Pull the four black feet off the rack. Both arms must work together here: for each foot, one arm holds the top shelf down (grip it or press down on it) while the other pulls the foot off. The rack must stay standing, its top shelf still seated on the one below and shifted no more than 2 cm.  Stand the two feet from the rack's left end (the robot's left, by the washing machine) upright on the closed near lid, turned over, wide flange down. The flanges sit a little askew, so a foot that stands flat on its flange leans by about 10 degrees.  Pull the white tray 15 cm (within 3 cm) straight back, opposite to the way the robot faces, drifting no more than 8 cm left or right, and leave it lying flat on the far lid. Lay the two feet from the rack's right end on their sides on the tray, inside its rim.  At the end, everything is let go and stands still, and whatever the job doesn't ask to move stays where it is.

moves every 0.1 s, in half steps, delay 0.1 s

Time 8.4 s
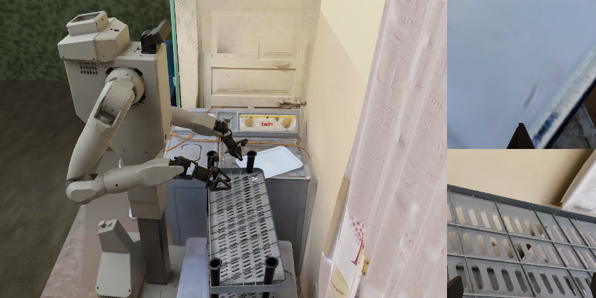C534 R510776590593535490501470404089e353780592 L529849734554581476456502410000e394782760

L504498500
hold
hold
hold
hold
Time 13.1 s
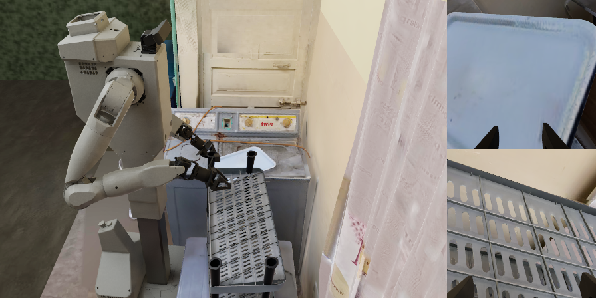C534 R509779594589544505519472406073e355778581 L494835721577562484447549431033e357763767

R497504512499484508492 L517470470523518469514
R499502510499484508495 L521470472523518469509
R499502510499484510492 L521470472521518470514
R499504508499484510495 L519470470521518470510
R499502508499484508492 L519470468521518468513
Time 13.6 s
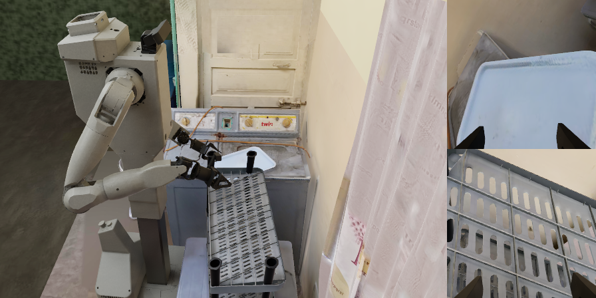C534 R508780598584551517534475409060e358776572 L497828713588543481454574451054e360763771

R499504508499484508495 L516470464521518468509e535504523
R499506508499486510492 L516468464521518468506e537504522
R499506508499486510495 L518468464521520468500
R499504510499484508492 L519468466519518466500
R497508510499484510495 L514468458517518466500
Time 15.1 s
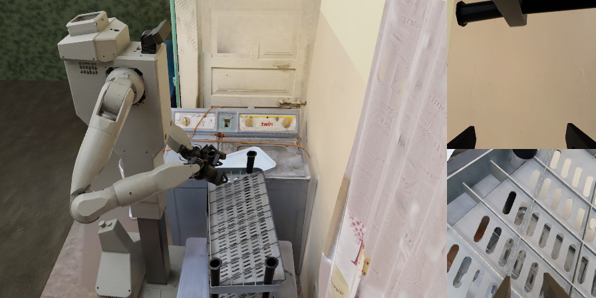C534 R505784608556569547572489431022e375765544 L499807679579478442524597497065e383771775

R499504508499484510491 L501470468514518464500
R499504508499486510494 L501472468514516464500
R503502506499486508494 L499472468514516464500
R501502506499486508500e535476468 L499474468514516464500
R502504504499488506490e533476468 L497472470514516462500
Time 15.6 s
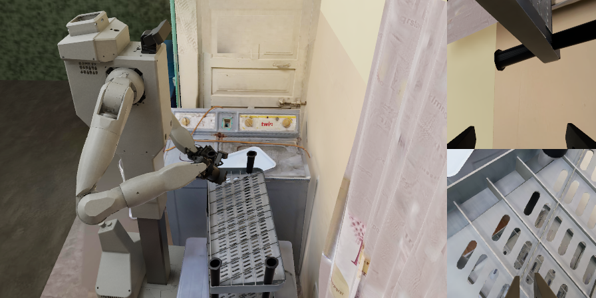C534 R504786611543573553581495441009e382761537 L498800670560465428552585503065e392773775

R502506502498490504493 L499474472514516462500
R502514504500490504500 L497474472514516462500
R501520506501492506500 L497474472514516464500
R502524502498496504500 L497474474514516464500
R506522497e511492491 L495474474514516462500
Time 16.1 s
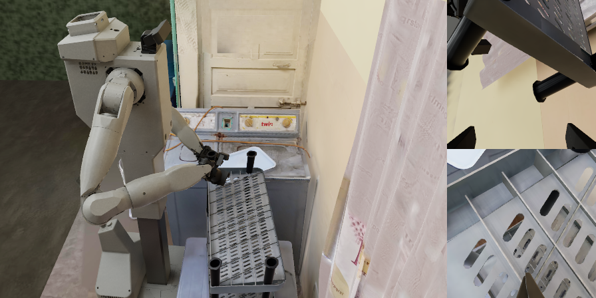C534 R503790613535575557586500448000e388758533 L495794662537460416577564503065e402774776

R502522498e505490489 L495474474514514462500e564490517
R501518494 L495474474514514462500e569486521
R501514492 L498474478516516462500
R497512492 L504468481514514460500
R495510492 L498472476512514465500
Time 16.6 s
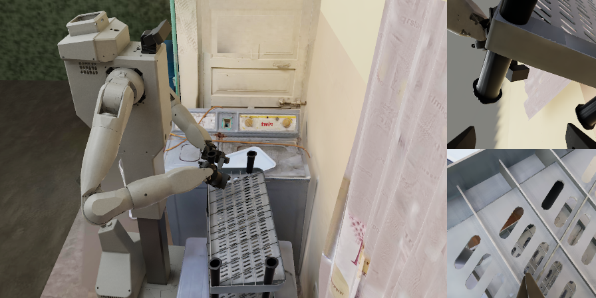C534 R504794613534575557586499449000e388757532 L493790656514463408593537499065e415772779

R493512493 L492478479511512471500e569474523
R495510492 L494482483508510477500e571468529
R497506494 L502488496506508483500e561468528
R497508492e503486488 L518482500506504483500
R497508492e503484486 L510484495506504483500
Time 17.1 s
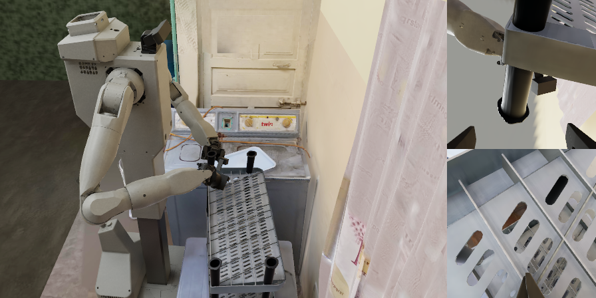C534 R503795613535574557586499449000e387757532 L491786652499469405598519492065e427768783

R497510490 L495488488506506483500e544476516
R495512490 L491490487506506485500e550472517
R497512492 L497488492506508483500
R495512492 L519482504503502486500
R497510492 L510490501e519490504
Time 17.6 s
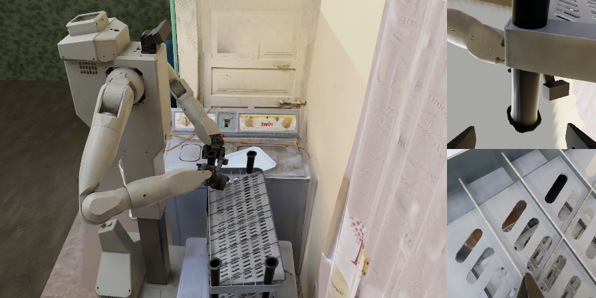C534 R503795612535574558586499449000e387755531 L490784649491474404599507489065e435764785

R497512492 Le511492505
R497512492 L496502500
R497512492 L506496503
R497510492 L504498502
R497510492
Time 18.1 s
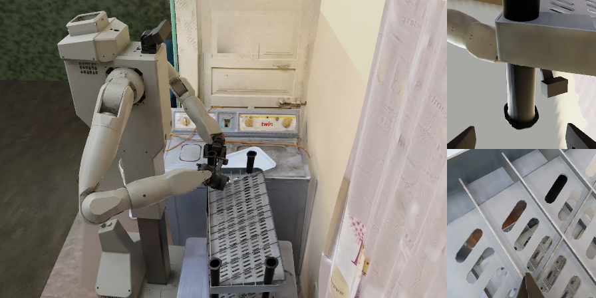C534 R503795612535574558586499449000e387755531 L490783649490474404599506489065e437763786

R497510492
R497508492
R497508494
R499508494
R499508494
R497508494
R497508494
R499508494
R499508494
R499508494
R497508492 L498494476500500500496
R497510492 L493488452
R497510492 L490482439498500502492e531510473
R497510492 L487478435496502502495e539508472
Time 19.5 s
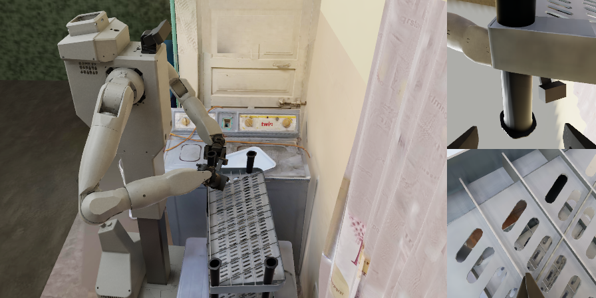C534 R502795612535574558586499449000e387755530 L490783644491475404599507489060e438764784

R497512492 L496478444498502498492
R497512492 L509474449498498496495
R495512490e503488490 L500486458500500498494
R495514490e503486488 L494492464e530500483
R495514490 L494498477500500500495e531490493
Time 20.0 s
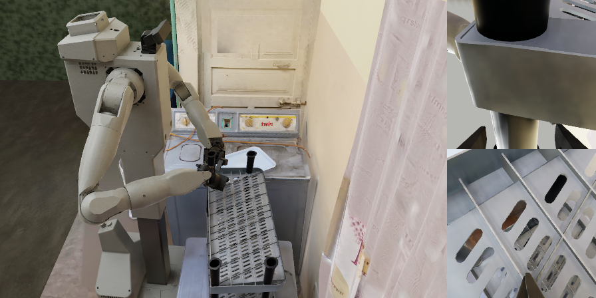C534 R502795612535573558586499449000e387754530 L488779632491473404599507489048e444767777

R495514490 L501492486
R495516490 L505494491500500498494
R495516490 L501498494
R495516490 L498498496500500502489e523486504
R495516490 L498498498500500502491e529480507
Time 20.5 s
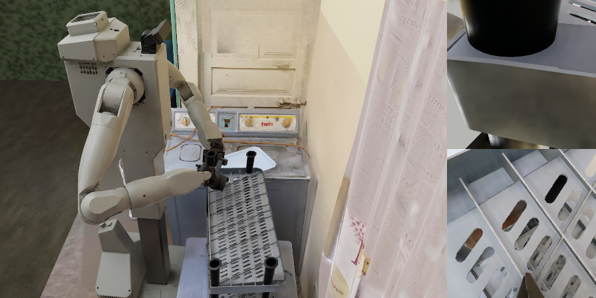C534 R502795612535573558586498450000e387753529 L488778629492473404599507489038e449765776

R495516492 L500494500502502498485
R495516492e503490492 L504494500502502496489
R495516492e505488489 L504490498500500498470
R495514490 L502488498498500500470
R495514492 L504482496498500500470e526482503
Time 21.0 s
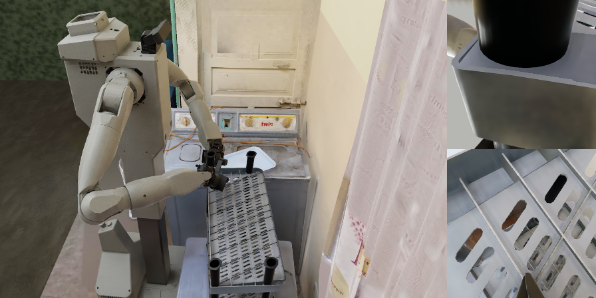C534 R502795612536573559586498449000e388752528 L488779628491474404599507488031e452763777

R495516492 L506478495e533478505
R495516492 L509470493
R495516492 L511468493
R495516492 L509462493
R493516493 L509456493
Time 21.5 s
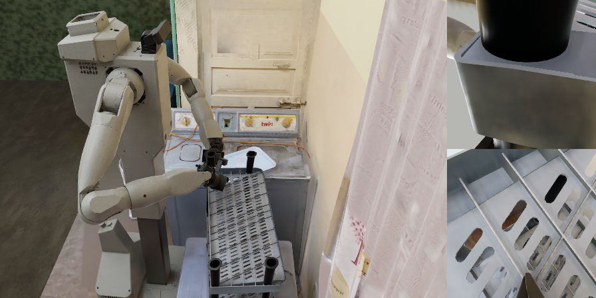C534 R502795612536573558586498449000e388751527 L488778628490477403599508488031e456760778

R493516493 L508442495494498499490e525478507
R493516493e505490491 L504434498492500497490e527472511
R493516493e505488489 L506430499489502495490
R493516493 L504424500485500495490
R491520493497500506500 L502422498483500496490
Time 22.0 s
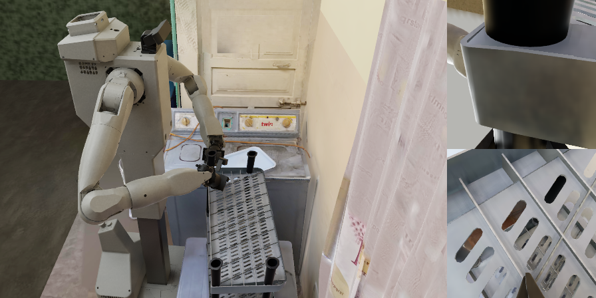C534 R503795612536573558586498449000e389750526 L488775628492479403599509489031e459756780

R494516497 L500444498492502497490
R493514495 L500486502e517482506
R493514495 L496490502e515480508
R493516495 L498484504
R493514495 L510478503
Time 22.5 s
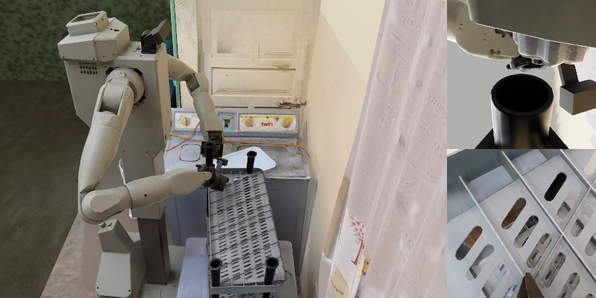C534 R502795612536573558586498449000e389750526 L487765628490474404599508487031e461754781

R494514497 L506490501
R494514497
R494516497e501492494
R493516495e501492494
R493514495
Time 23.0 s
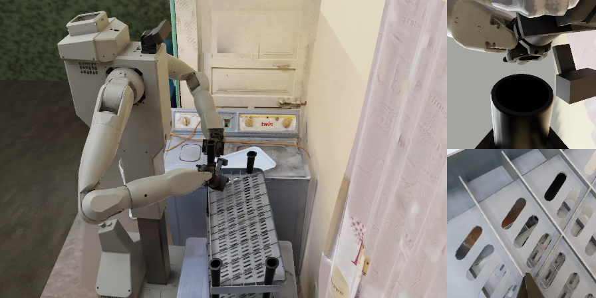C534 R503795612535573558586498449000e389749526 L488763628490473404599507488031e462753782

R494514497
R494516497
R494514497
R494514497
R494514497
R494514497
R493514495
R494516497
R494516497 L504512520495494511490
R494514497 L508524539490488523490
R494514497 L508540555487484532490
R494514497 L504548560488484535490
